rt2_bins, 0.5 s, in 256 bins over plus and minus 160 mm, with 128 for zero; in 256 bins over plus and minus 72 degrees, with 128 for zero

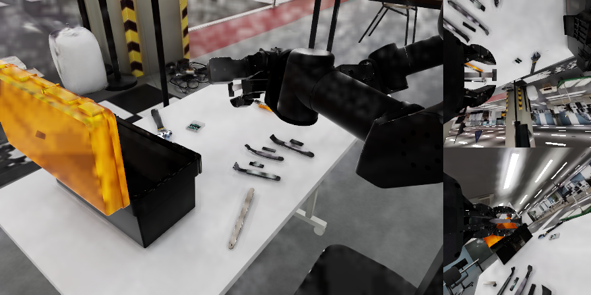R 353 -23 207, 63 77 3, -43 39 -82, 15. L 437 9 178, 73 -38 -56, 43 -38 82, 59. Camera -36 663 544, 51 -65 -57, -79 -62 0

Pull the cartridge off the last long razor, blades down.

0 128 128 128 128 128 128 255 137 123 118 128 128 128 119
